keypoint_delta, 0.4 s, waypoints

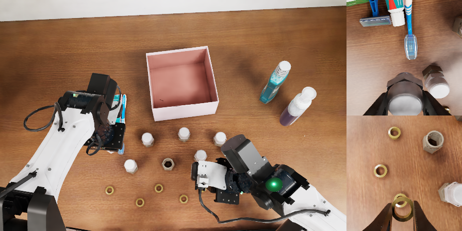R 70 799 138, -53 84 9, 9 -6 99, 19. L -185 793 237, 0 100 -1, 100 0 -10, 31. Camera 894, -2 93 37, 100 2 0

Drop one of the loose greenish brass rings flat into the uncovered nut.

R395507532508498566531502532 L500500500488500501512500499
